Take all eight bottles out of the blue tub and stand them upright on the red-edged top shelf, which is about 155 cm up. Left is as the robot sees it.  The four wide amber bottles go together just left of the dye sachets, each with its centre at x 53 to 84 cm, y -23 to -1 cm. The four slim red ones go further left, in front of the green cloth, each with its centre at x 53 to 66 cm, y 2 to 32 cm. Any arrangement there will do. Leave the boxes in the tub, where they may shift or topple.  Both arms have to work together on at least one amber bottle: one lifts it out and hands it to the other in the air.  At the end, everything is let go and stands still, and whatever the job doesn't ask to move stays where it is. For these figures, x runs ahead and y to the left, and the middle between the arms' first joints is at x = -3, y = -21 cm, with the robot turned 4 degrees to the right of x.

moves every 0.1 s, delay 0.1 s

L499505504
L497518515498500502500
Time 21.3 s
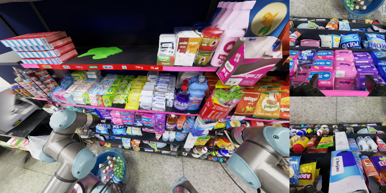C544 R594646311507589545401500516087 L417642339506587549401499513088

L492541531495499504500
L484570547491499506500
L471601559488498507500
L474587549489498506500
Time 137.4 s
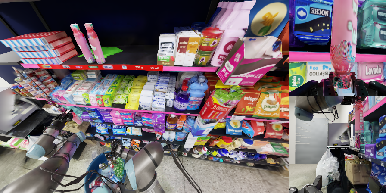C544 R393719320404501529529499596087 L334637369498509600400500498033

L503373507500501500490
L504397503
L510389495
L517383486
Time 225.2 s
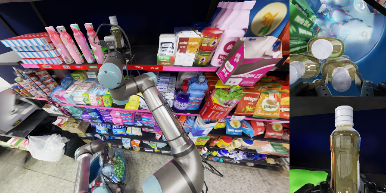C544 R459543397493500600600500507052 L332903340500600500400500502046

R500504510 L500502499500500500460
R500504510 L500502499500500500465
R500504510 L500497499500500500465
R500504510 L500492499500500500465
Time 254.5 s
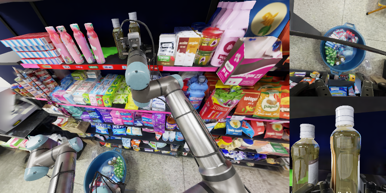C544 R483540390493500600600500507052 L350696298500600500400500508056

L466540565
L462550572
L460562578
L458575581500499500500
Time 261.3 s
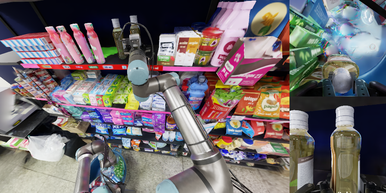C544 R483544402493500600600500507052 L340903325500600501400500505035

R500506503 L500488499499500500465
R500506502 L500484499
R500504502 L499480502
R500503501500500500515 L499479502
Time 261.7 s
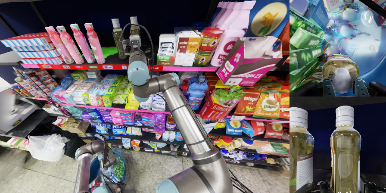C544 R483545402493500600600500507052 L341901325500600499400500505035

R500502500500500500515 L499478502
R500502500500500500515 L499477502
R500501499500500500515 L499477502
R500501498499500500515 L499477502
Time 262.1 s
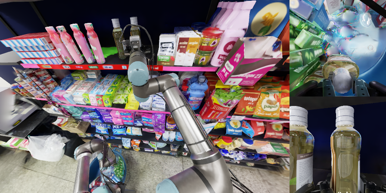C544 R483545402493500600600500507064 L341896325500600499400500505035

R500500496 L499477502
R500500494 L499477502
R500500493 L499477502
R500500492 L499477502
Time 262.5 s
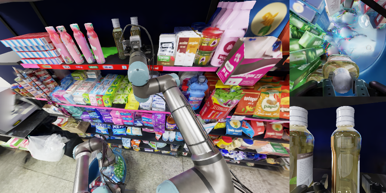C544 R483545401493500600600500507067 L341891325500600499400500505035

R500500492 L499477502
R500499492 L499477502
R500499492 L499477502
R500499492 L499478502
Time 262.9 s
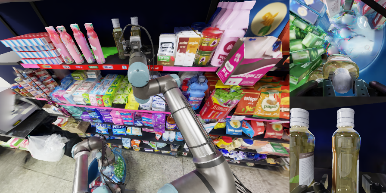C544 R483545399493501600600500507067 L341886325500600499400500505035

R500499492 L499478502
R500499492 L499478502
R500499492 L499477502
R500499492 L499477502
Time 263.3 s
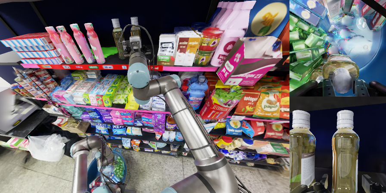C544 R483545397493501600600500507067 L341881325500600499400500505035

R500499492 L499477501
R500499492 L499477501
R500499492 L499477501
R500499492 L499477502
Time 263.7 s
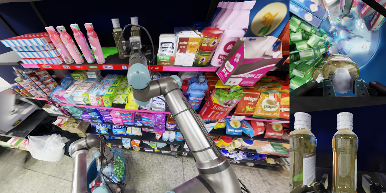C544 R483545395493501600600500507067 L341876325500600499400500505035

R500499492 L499477502
R500499492 L499477502
R500499492 L499477501
R500499492 L499477501
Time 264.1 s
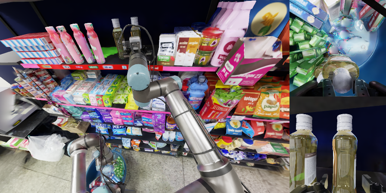C544 R484545394493501600600500507067 L340872325500600499400500505035

R500499492 L499477501
R500499492 L499478501
R500499492 L499478501
R500499493 L499482501
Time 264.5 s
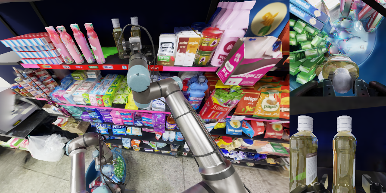C544 R484544392493501600600500507067 L341867325500600499400500505035

R500499494 L499483501
R499500494 L499484501
R499500495 L499485501
R499496493500500500520 L499483501
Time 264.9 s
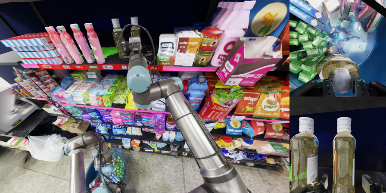C544 R484544390493501600600500507067 L340863325500600499400500505035

R500492492500500500520 L499482501
R500488491500500500520 L499480501
R500486490500500500520 L499479501
R500483490500500500514 L499478501
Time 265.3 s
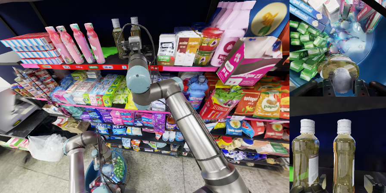C544 R484543389493501600600500507088 L340859325500600500400500505034

R500483489 L500478501
R500487492 L500482501
R500490494 L500487501
R500494497 L500492501
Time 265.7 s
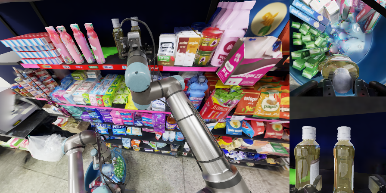C544 R484539386493501600600500507087 L340855325500600500400500505034

R500497498 L499495501
R500498499 L499497500
L499497500
hold
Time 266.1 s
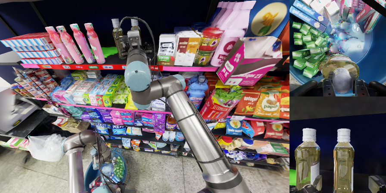C544 R484538386493501600600500507087 L340854325500600500400500505034

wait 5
L500499502
L498491506
L494479512
L490463519
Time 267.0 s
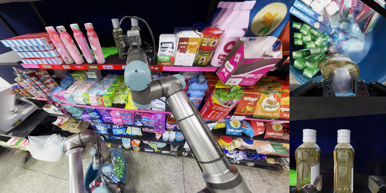C544 R484538386493501600600500507087 L340852326500600500400500505034

L487446525
L485429529
L483413531
L483398530500501500490
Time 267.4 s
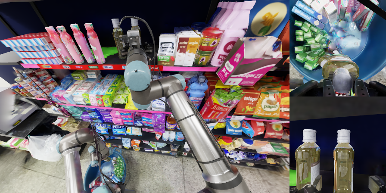C544 R484538386493501600600500507087 L337839332500600500400500505034

L484385527
L487373521
L492400514
L495394507
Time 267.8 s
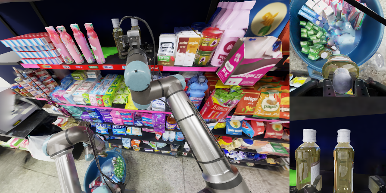C544 R484538386493501600600500507087 L333811339500600500400500506034

L499389499
L503376491500501500490
L504400490
L508395482
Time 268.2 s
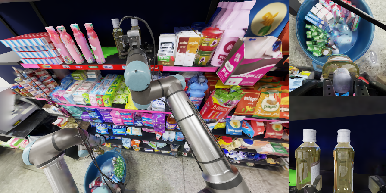C544 R484538386493501600600500507087 L332785339500600500400500506034

L512393473
L518386463
L523383453500501500490
L528387444
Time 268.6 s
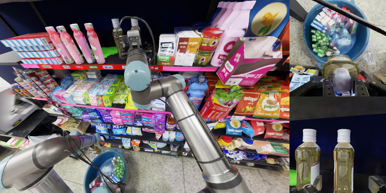C544 R484538386493501600600500507087 L335759332500600500400500507034

L531396437
L533407433
L534420432
L534432433500501500490
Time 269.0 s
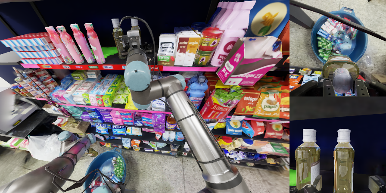C544 R484538386493501600600500507087 L343734317500600500400500507034

L532444437
L529455443
L525465451
L521475460
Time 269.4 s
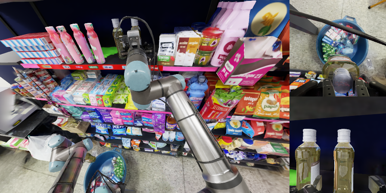C544 R484538386493501600600500507087 L350720303500600500400500508034

L515483471
L510490481
L506494489
L503497494
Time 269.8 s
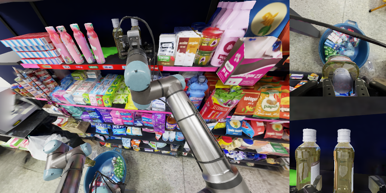C544 R484538386493501600600500507087 L353716296500600500400500508034

L502499497
hold
hold
hold
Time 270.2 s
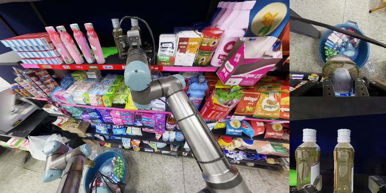C544 R484538386493501600600500507087 L354716295500600500400500508034

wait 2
R489506493
R463521474500497500500
R429543446500495500500
R402564413501492500500
R416555421501493500500
R413564403501492500500
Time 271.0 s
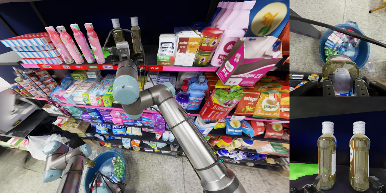C544 R466549373489501599599500511087 L354716295500600500400500508034

R440547426500495500500
R443550418500494500500
R455542428500495500500
R468531446500496500500
